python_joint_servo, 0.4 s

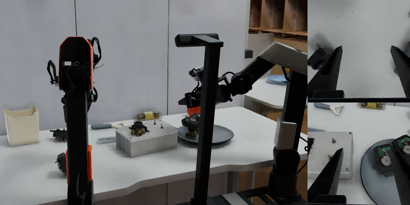R joints 59 86 -42 -14 -46 22, 273 -113 172, 93 14 -34, 16 -99 0, 63. L joints -17 91 -83 59 13 -46, 286 283 155, 40 10 -91, 51 -85 13, 69. Camera -902 494 528, 89 -36 -26, -38 -93 0
right.servo_j([1.031, 1.497, -0.726, -0.247, -0.802, 0.393])
right.gripper.move(0.063)
left.servo_j([-0.300, 1.594, -1.448, 1.027, 0.229, -0.802])
left.gripper.move(0.069)

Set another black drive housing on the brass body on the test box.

left.servo_j([-0.038, 1.610, -1.479, 1.204, 0.020, -0.758])
left.gripper.move(0.070)
